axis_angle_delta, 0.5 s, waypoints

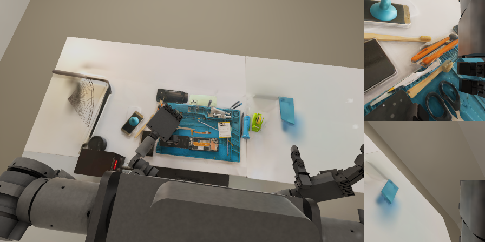R 250 -449 307, 93 1 -37, -2 100 -2, 162, tips -100 4 163, -213 -171 120, -193 -197 119, -52 -80 42, -35 -102 40. L 348 168 39, 5 30 -95, 98 19 11, 74, tips -107 44 149, -139 122 146, -116 142 148, -47 84 40, -29 104 40. Camera 87 50 1035, 29 4 -96, 14 -99 0

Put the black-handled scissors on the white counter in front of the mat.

right position: 0.0 0.0 0.0; thumb: 0.0 0.0 0.0; index: 0.0 0.0 0.0; middle: 0.1 0.1 0.1; ring: 0.0 0.0 -0.1; little: 0.0 0.0 0.0
left position: 0.5 -0.2 -1.2; rotation: -0.48 -0.06 -0.87 4.8; gripper: 7.3; thumb: 0.2 0.0 0.0; index: 0.0 0.0 0.0; middle: 0.0 0.0 0.0; ring: 0.0 0.0 0.0; little: 0.0 0.0 0.0
